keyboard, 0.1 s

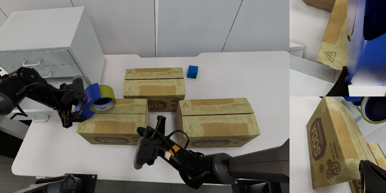R -51 518 192, -66 41 63, 28 -64 72, 0. L -266 493 259, 25 96 10, 32 1 -95, 58. Camera 705, -6 84 53, 100 8 0

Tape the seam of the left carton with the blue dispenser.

L> a5 f4 w4 e3 l1 x41
